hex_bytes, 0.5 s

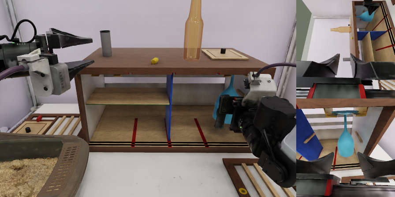R 258 273 532, 8 -11 99, 100 0 -8, 86. L -127 78 426, 90 1 44, -1 100 0, 40. Camera 425, 0 40 92, 100 0 0

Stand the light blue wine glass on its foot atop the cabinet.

810802A2981286680F0138008008008008008008B5
